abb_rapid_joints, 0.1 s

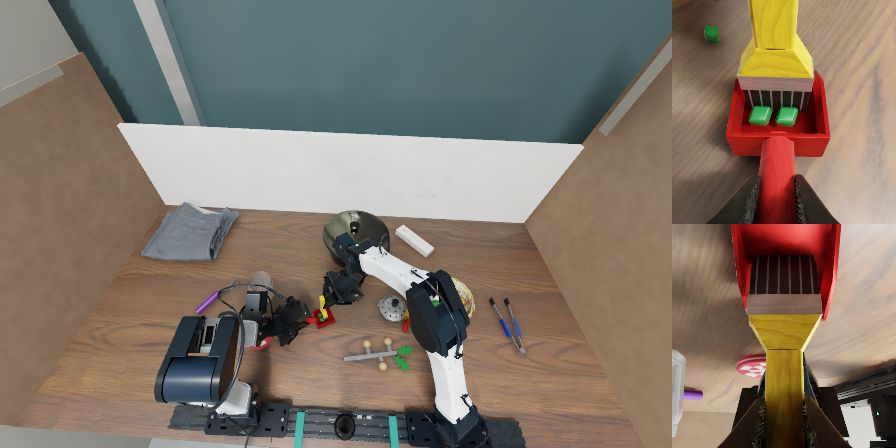R joints 35 122 95 -58 -38 100, 290 76 101, -29 54 -79, -89 -46 2, 17. L joints 2 88 19 10 48 51, 254 138 40, 38 -72 -58, -88 -47 1, 16. Camera -84 45 882, 67 1 -74, 5 -100 2
T_ROB_R: MoveAbsJ [35.0,122.5,95.2,-57.9,-37.6,99.6], vmax, fine, tool0;
T_ROB_R: g_MoveTo 16.7;
T_ROB_L: MoveAbsJ [1.9,87.7,18.6,9.5,47.7,50.7], vmax, fine, tool0;
T_ROB_L: g_MoveTo 15.8;

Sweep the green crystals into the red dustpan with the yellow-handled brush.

T_ROB_R: MoveAbsJ [35.2,122.7,95.3,-58.1,-38.1,99.6], vmax, fine, tool0;
T_ROB_R: g_MoveTo 1.3;
T_ROB_L: MoveAbsJ [2.1,87.7,18.6,9.0,47.3,50.8], vmax, fine, tool0;
T_ROB_L: g_MoveTo 0.0;
